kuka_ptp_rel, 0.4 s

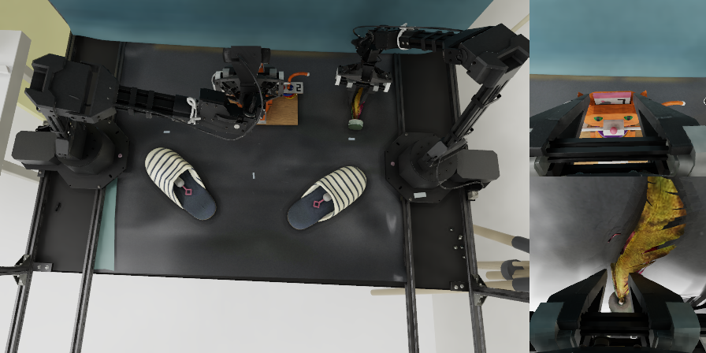R joints -59 13 33 16 64 28, 200 -289 15, -42 4 -91, -12 -99 1, 22. L joints -1 21 -4 63 84 -107, 172 18 228, 89 1 -46, 2 -100 3, 51. Camera -269 -23 943, 23 0 -97, 4 -100 1

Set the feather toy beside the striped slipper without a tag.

R: PTP_REL {A1 -0.01, A2 -0.84, A3 -0.29, A4 -0.14, A5 1.06, A6 0.31}
R: GRIP(0.0)
L: PTP_REL {A1 -1.47, A2 -0.18, A3 -0.93, A4 -0.40, A5 1.72, A6 0.36}
L: GRIP(50.4)
